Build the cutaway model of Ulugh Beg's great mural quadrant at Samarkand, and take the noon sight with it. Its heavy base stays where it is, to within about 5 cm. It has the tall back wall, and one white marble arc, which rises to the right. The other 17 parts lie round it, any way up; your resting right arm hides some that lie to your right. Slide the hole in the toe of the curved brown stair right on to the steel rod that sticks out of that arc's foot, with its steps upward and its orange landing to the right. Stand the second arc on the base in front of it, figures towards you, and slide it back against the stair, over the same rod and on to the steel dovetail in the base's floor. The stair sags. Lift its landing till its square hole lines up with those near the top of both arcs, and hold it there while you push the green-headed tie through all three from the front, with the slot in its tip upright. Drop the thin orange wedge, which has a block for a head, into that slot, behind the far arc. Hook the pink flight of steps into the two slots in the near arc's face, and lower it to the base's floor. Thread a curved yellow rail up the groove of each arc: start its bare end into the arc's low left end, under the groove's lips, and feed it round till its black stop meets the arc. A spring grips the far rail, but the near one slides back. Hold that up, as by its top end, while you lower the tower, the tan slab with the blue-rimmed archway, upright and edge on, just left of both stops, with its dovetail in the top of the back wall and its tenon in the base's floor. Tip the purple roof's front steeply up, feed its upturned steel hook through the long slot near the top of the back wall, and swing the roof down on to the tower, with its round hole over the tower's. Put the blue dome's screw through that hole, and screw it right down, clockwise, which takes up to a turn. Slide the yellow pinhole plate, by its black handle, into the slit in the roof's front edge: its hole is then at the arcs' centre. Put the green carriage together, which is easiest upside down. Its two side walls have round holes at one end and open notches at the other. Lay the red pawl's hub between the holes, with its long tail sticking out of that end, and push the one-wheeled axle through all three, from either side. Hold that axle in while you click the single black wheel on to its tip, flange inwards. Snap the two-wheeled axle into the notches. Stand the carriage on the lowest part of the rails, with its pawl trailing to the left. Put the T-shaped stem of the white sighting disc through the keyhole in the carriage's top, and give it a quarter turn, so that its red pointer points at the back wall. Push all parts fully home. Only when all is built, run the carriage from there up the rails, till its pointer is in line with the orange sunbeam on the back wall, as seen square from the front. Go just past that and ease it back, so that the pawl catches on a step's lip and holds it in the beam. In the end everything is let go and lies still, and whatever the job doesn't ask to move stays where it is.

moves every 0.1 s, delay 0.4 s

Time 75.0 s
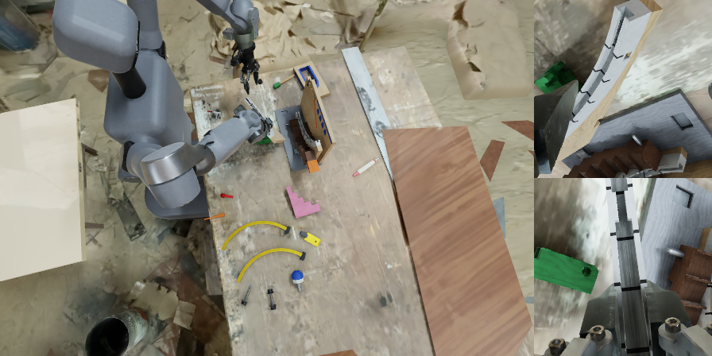C575 R503743371527589538573456553018e450620281 L482740417510594466543527586081e414604447

R522492478491511508490 L520519482492490492500e517520527
R521493483493509506490e507501512 L513516483493493495500
R520495484494509506490e510504512 L512517484494493495500
R518496483493510509490 L521519482493490492500
R517496487494508507490 L512518485494492496500
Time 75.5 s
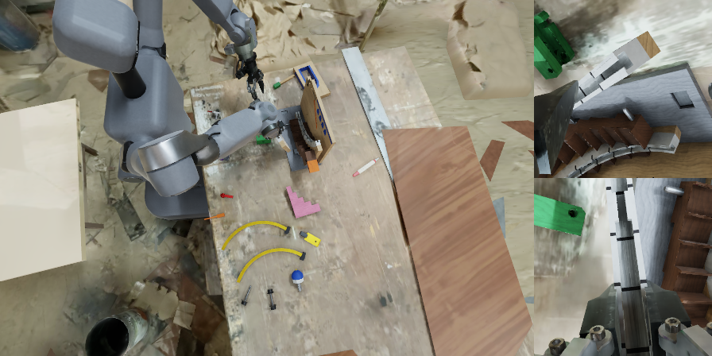C575 R512739361519596520586474544018e451618287 L494748409529586458532533589081e420610458

R517500488494508507490 L511518484493493496500e523525516
R513504487493509509490 L519517483493492493500e526530516
R513504488493509508490e519514514 L513519484493492495500
R509510493496506505490e517516505 L505510489496497498500
R504516499499503503490 L499504496
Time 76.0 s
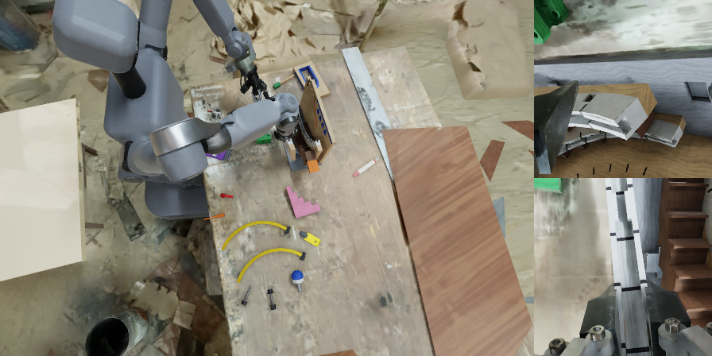C575 R520736355509599508594489534018e456619294 L503755402545577455523539589081e430620464

R501518498499501503490
R501514498
R501511498499501502490
R501510498e508510496
R501509498e507510495
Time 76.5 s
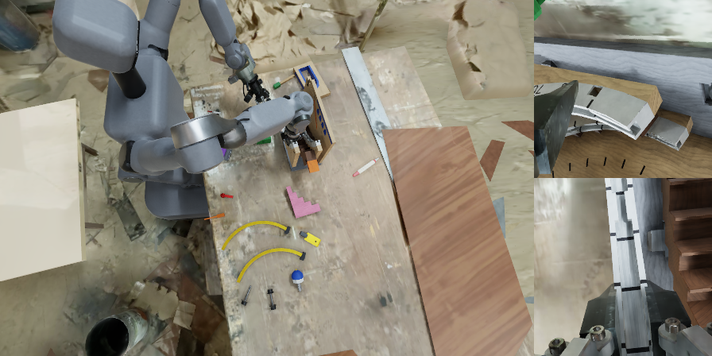C575 R524741353501600501597499526018e462624299 L506760398551572453519543588081e437627468

R499509499500502502490
R500508499
R500506499
R499504499
R499502498
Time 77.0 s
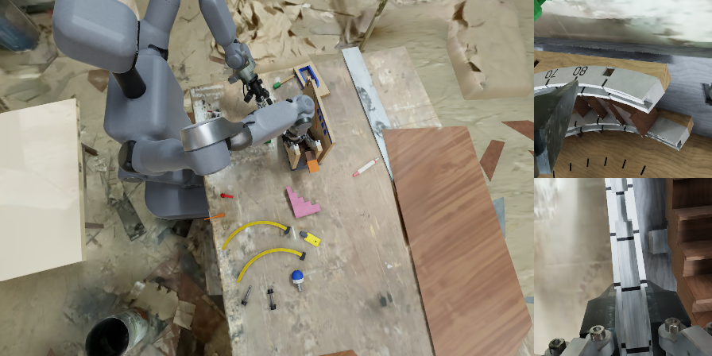C575 R524746352500600499597500525018e465628299 L506760398551572453519543588081e437627468

R499501498
R499501498
R499501498
R499501498
R499501498
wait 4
R502501501
R505502502500500501490
R505502502
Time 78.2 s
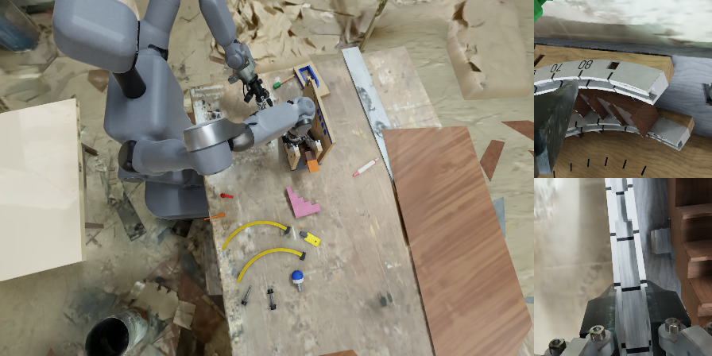C575 R524747352499600499597501524018e466629300 L506760398551572453520544588081e437627468

R503501502
hold
hold
hold
hold
hold
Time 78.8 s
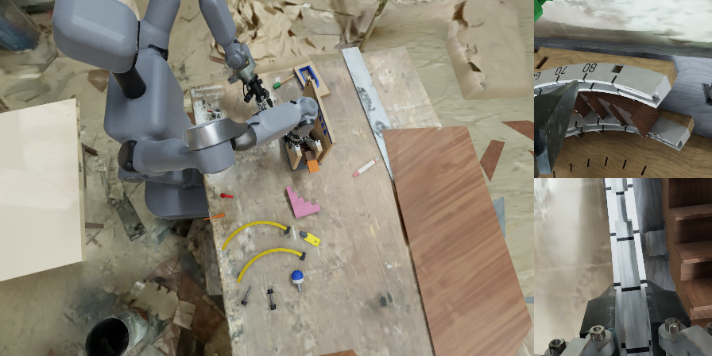C575 R526748353498600499597502524018e467630301 L506760398551572453520544588081e437627468

hold
R502500500
R504500501
R506500501
R506500501
R506500501
R506500501
R506500501e504507496
R507500501e505508495
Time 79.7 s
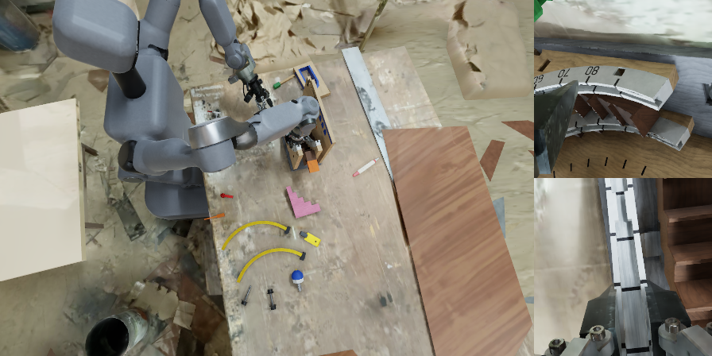C575 R528748353498600499597502524018e468631301 L506760398551572453520544588081e437627468

R507500501
R507500501
R507499501500501499490
R508500501
R508500501500502499490
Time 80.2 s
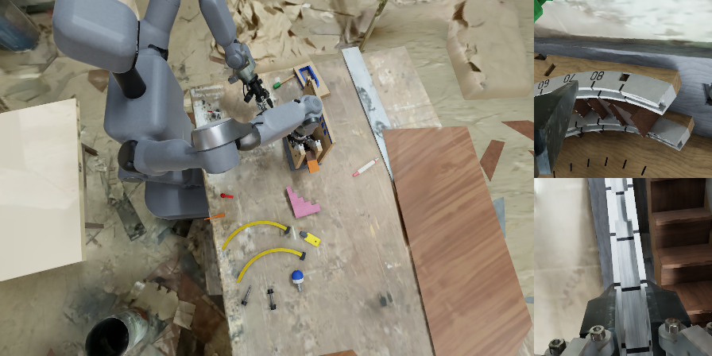C575 R530748354498600499597502524018e470633302 L506760398551572453520544588081e437627468

R508500501
R505500500e503506497
R503500500e502505496
R503500500
R503499500
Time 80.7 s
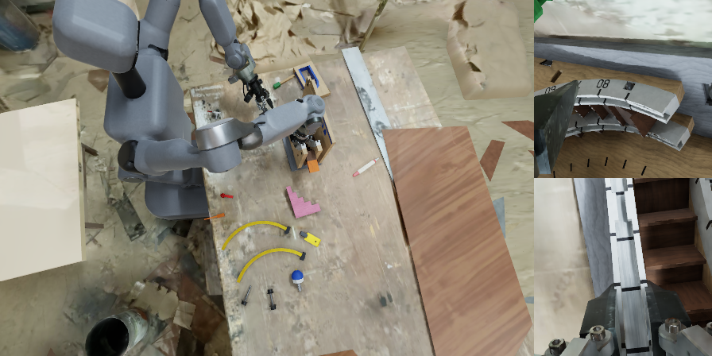C575 R532748355498600499597502523018e471635302 L506760398551572453520544588081e437627468

R502499500
R502500500
R503500500
R503500500
R502499500
R502499500
R503500500
R503500500
R502500500
R502499500
R503499500
R503500500
R502500500
R502500500
R503499500
R503500500
R502500500
R502499500
R503499500
R503500500
R502500500
R502500500500501499514
R502499500500501499514
R502500500500500500512
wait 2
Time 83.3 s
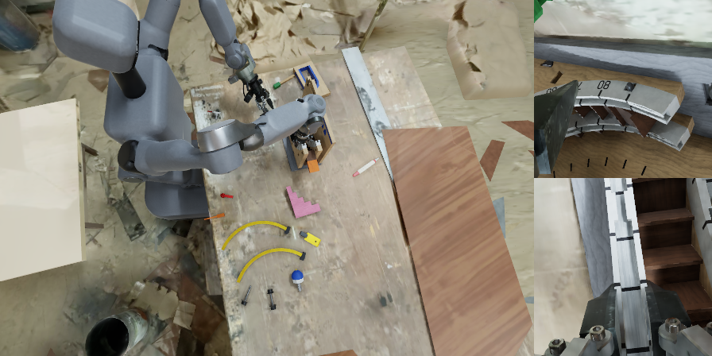C575 R533748355498600499597502522019e471636302 L506760398551572453520544588081e437627468

hold
hold
hold
hold
hold
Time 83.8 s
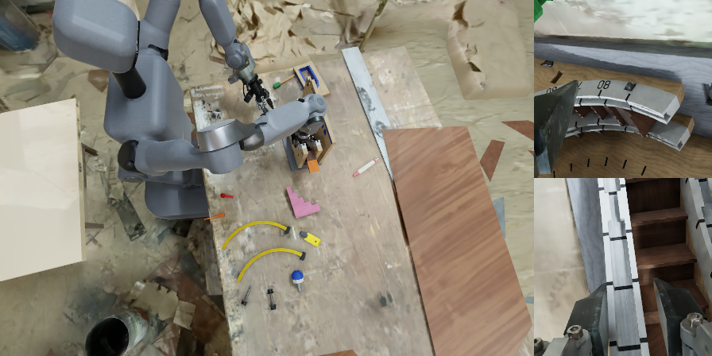C575 R533748355498600499597502522031e471636302 L506760398551572453520544588081e436627468

hold
R500493500 L502501515504495501476
R500486500 L504502530507489503476
R502484500 L502500528506491503481
R503476501 L502499529506490503494
R501468502 L503500535508487504500
R503473502 L502499524506491502500
R499473506 L501498520505492502500
R494469508499500499500 L500499525506490503500
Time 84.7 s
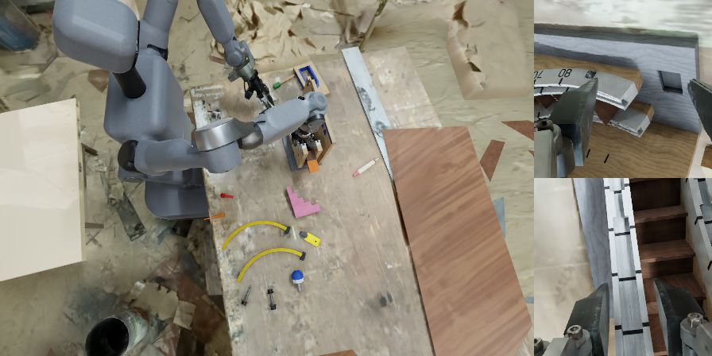C575 R532743354497600498597503522031e470633302 L508760409554578467505536593057e434624467

R495466509 L501498524506491503500
R502494502 L501497524506490503500e496495497
R509521494502501499500 L501497526507488503500e496495496
R508528492 L502496519505491502500
R503515494 L501495520506490503500
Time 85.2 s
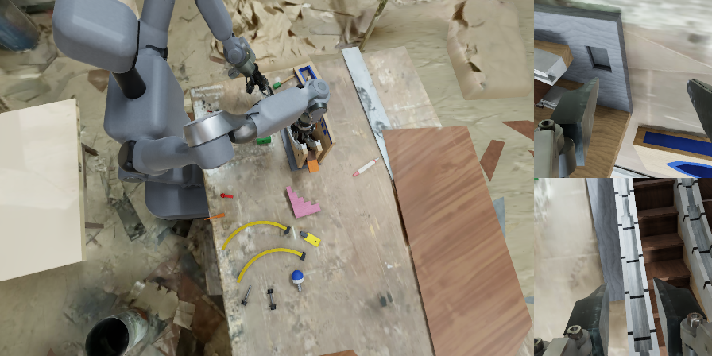C575 R531729357498600497597503523031e467629303 L509760422554583485487526596057e431620464

R501503499 L500495526507487504500
L502495516505492502500
L501496514505493502500
L499497515505491503500
L500496514505492503500
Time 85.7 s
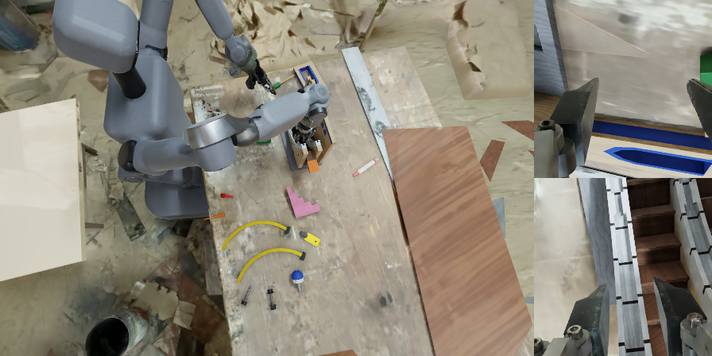C575 R533735355498600499598502522031e468630302 L508759434549587506465513593057e431618461

L501497510503495502500
L500499508503495502500
L499500508503494502500
L501500507503495502500
L501500508503495502500
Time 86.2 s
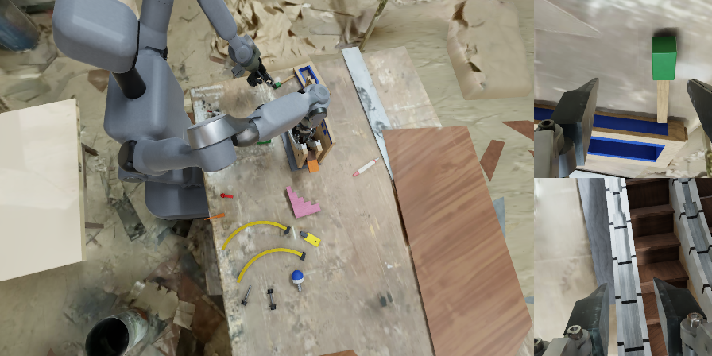C575 R533735355499600499598502522031e468630302 L508758441543588518454505589057e432616457

L500500508503495502500e505504501
L500500507503496502500e504504503
L501500503
hold
hold
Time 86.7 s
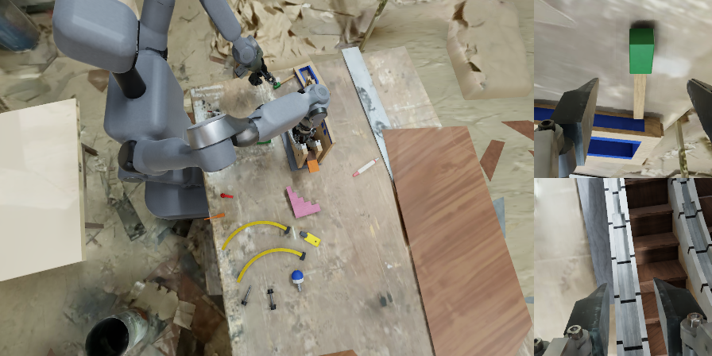C575 R533735355499600499598501522031e468630302 L507758445537589527446498584057e434616454

hold
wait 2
L504512501500499499487
L508522502500499499487
L505522502500500500490
L506517503
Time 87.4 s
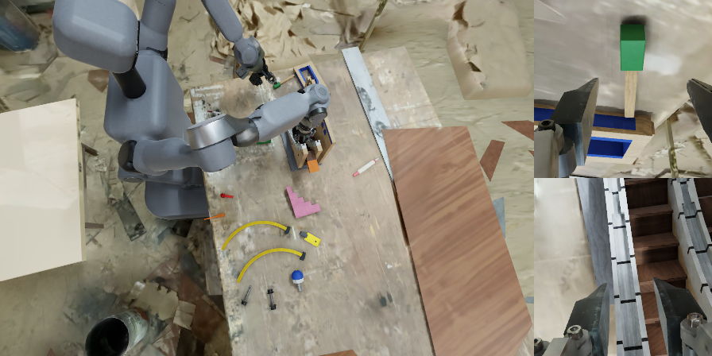C575 R533735355499600499598501522031e468630302 L507758446536589528444496583057e437618455

L506515504e511514507
L505514505e510514508
L504510502
L504507501
L504506502
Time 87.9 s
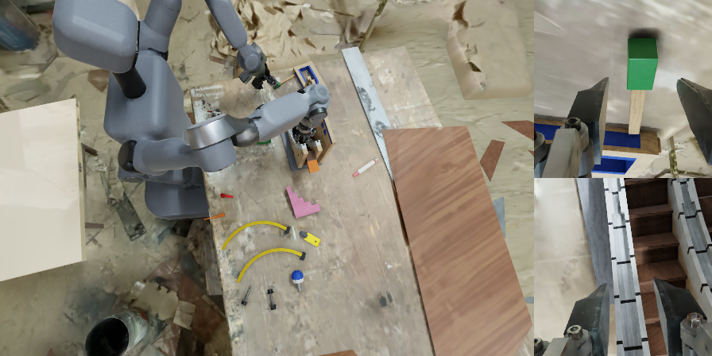C575 R533735355499600499598501522031e468630302 L511767447537588529443497582044e442623455

L503507502
L503507503
L503507504
L503506504
L502503503
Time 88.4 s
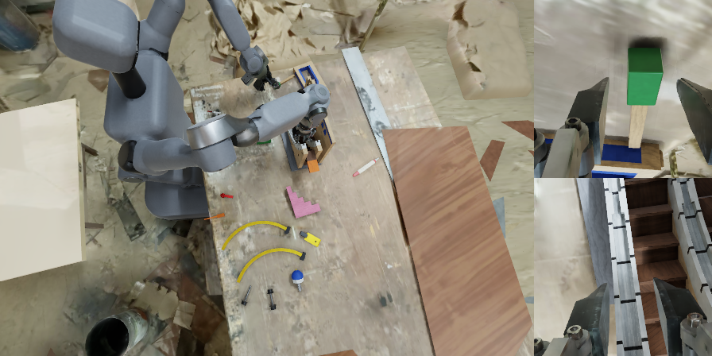C575 R533735355499600499598501522031e468630302 L512771448537589529443497582044e446627457

hold
Le500502504
Le500502504
hold
hold
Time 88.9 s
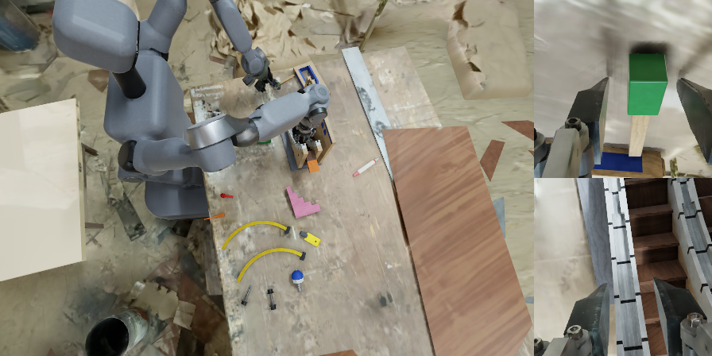C575 R533735355499600499598501522031e468630302 L513773449537589529443497582044e447628457

hold
L500500500500499500460
L500500500500499500460
L500500499500500500467
L500500500500500500481
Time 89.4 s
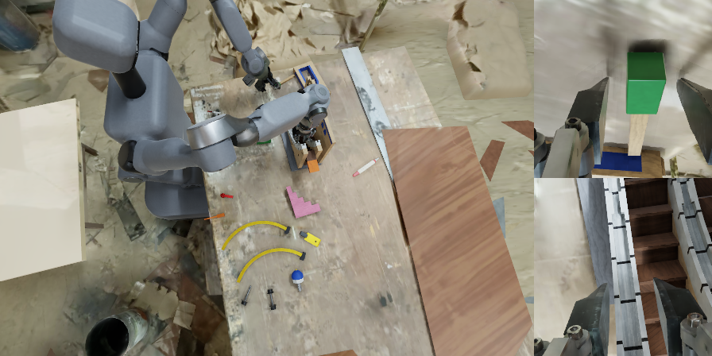C575 R533735355499600499598501522031e468630302 L513773449537588529443497582044e447629458

L500500500500500500481
L500500500500500500481
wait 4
R498485499500498502535 L500494499
R496471497500497504535 L499487499
R498461497499497504526 L500482499
R500474498499498502508 L500487499
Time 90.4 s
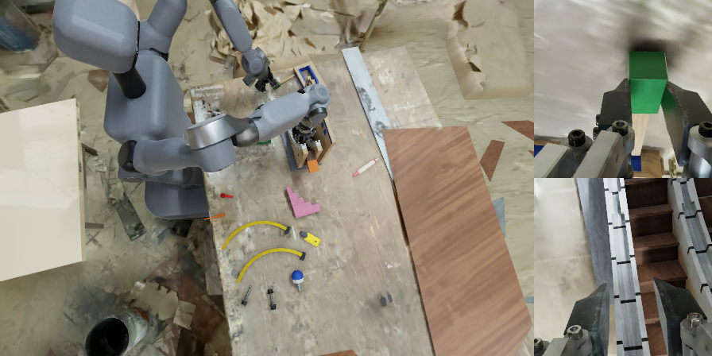C575 R533735355499600499598501522031e467630302 L513773449537588529443497582020e447628458

R507480489498498498500 L499490489494500498490
R509481477496497497500 L496490480490500497490
R512476471496497496500 L495488476488500497490
R509484480498499498500 L496492483492501498490
R511494478498500497500 L497494480492501498490
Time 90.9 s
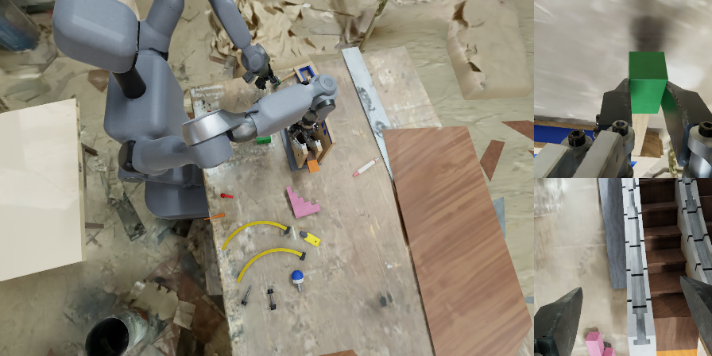C575 R532723352494600497596507526065e465627303 L514768448538589527443499582020e443625459

R516501471497500496500 L496494471490502497490
R519501466497500496500 L495492465488502496490
R513501477498500498500 L496495476492502497490e491506516
R513509479500503500500 L496495475492502497490e492508516
R516517477502504501500 L495494468490502496490
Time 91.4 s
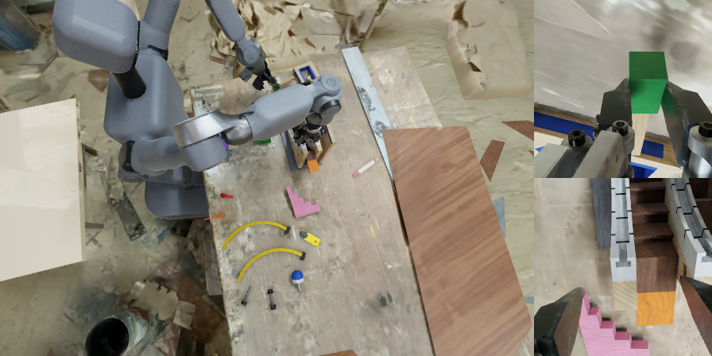C575 R538717340500600492596502529065e463625300 L512764436542590511444516581020e436625466

R519523471502505502500 L493493462489503496490
R513516480501504502500e509511501 L494496474493503498490
R505508491e503503506 L494496474493503498490
R502501498 L494493468491503496490
L492492462489503495490
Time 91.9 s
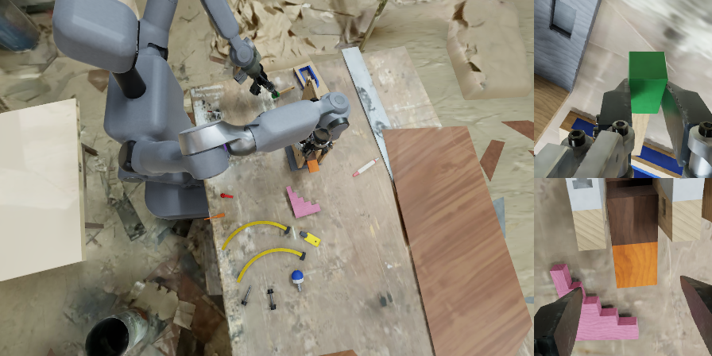C575 R546721329501600493597501525065e465628297 L511760421549587494449534579020e432628473

L493495475493502498490e498511511
L492495475493502498490e498512512
L494491468491503496490
L490490462489504495490
L493493476493502497490
